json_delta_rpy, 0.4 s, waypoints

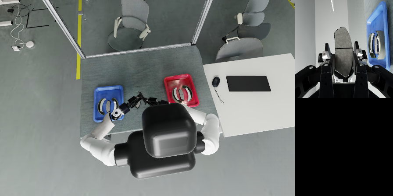R 361 40 208, 41 91 -3, -4 -2 -100, 36. L 389 73 211, 53 -85 1, 3 1 -100, 62. Camera -34 47 1260, 36 -2 -93, -11 -99 -2

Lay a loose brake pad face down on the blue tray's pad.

{"right": {"position": {"x": 0.6, "y": -0.5, "z": -0.1}, "rotation": {"roll": 0.0, "pitch": 0.1, "yaw": 0.0}, "grip": 0.00}, "left": {"position": {"x": 3.5, "y": -4.4, "z": -2.0}, "rotation": {"roll": 0.2, "pitch": 0.1, "yaw": -0.1}, "grip": 0.23}}
